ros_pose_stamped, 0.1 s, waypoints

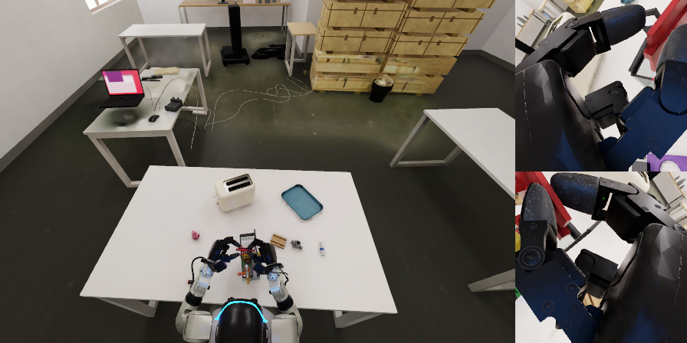R 286 0 174, 20 90 -38, 89 -1 45, 4, tips 7 81 127, 6 92 123, -40 44 61. L 283 47 183, 11 -94 -31, -89 4 -45, 22, tips -2 -71 130, -2 -98 132, -41 -42 56. Camera -64 -54 1088, 67 3 -74, 4 -100 0
right_pose: {position: {x: 0.2859, y: -0.0003, z: 0.1740}, orientation: {x: -0.497, y: -0.665, z: -0.508, w: 0.230}}
right_gripper: {position: 0.0045}
right_thumb: {thumb_x: 0.0067, thumb_y: 0.0805, thumb_z: 0.1268}
right_index: {index_x: 0.0056, index_y: 0.0924, index_z: 0.1233}
right_middle: {middle_x: -0.0401, middle_y: 0.0445, middle_z: 0.0609}
left_pose: {position: {x: 0.2826, y: 0.0471, z: 0.1831}, orientation: {x: 0.456, y: -0.669, z: 0.520, w: 0.271}}
left_gripper: {position: 0.0218}
left_thumb: {thumb_x: -0.0023, thumb_y: -0.0711, thumb_z: 0.1303}
left_index: {index_x: -0.0020, index_y: -0.0978, index_z: 0.1320}
left_middle: {middle_x: -0.0408, middle_y: -0.0419, middle_z: 0.0558}

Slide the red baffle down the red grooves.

right_pose: {position: {x: 0.2860, y: -0.0003, z: 0.1739}, orientation: {x: -0.502, y: -0.660, z: -0.510, w: 0.229}}
right_gripper: {position: 0.0000}
right_index: {index_x: 0.0055, index_y: 0.0925, index_z: 0.1234}
left_pose: {position: {x: 0.2836, y: 0.0398, z: 0.1798}, orientation: {x: 0.457, y: -0.675, z: 0.515, w: 0.265}}
left_gripper: {position: 0.0209}
left_thumb: {thumb_x: -0.0022, thumb_y: -0.0720, thumb_z: 0.1301}
left_index: {index_x: -0.0018, index_y: -0.0970, index_z: 0.1317}
